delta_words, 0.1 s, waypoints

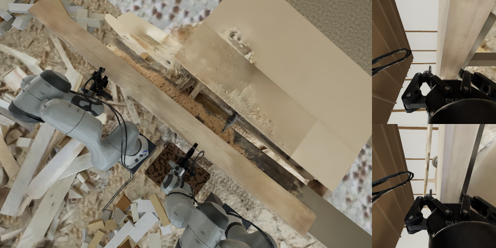R 62 1055 18, 57 2 82, -1 100 -2, 76. L -561 1054 518, 32 2 95, -1 100 -2, 76. Camera 1094, 0 99 14, 100 0 0

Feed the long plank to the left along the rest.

R right 1 up 22 tipaway 1 tipright 1 close 1 L up 23 away 1 tipaway 1 tipright 1 close 1
